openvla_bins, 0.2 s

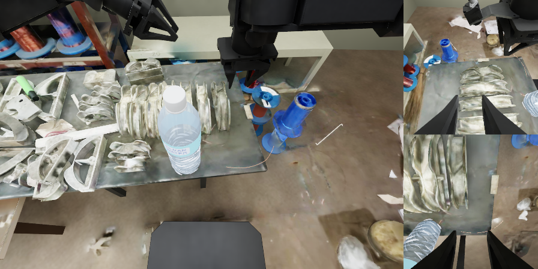R 85 -119 410, 1 50 87, 99 -10 4, 39. L -66 -229 401, 80 28 52, 2 87 -50, 29. Base. Camera 456, 0 -50 -87

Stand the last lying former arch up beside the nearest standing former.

129 129 125 128 127 127 101 128 128 128 128 128 128 77 128 128 128
